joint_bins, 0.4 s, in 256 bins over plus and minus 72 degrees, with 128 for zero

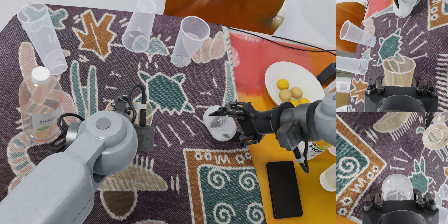R joints 28 40 -110 89 3 2 -10, 525 -194 84, 37 38 -85, 66 54 52, 62. L joints 37 -66 18 -87 40 26 38, 552 19 80, 57 -35 -74, -79 -1 -61, 65. Camera 153 202 845, 45 -30 -84, -14 -95 27

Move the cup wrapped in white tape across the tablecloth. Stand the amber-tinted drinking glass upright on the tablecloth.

128 133 120 142 106 97 133 166 145 130 112 122 110 122 116 177
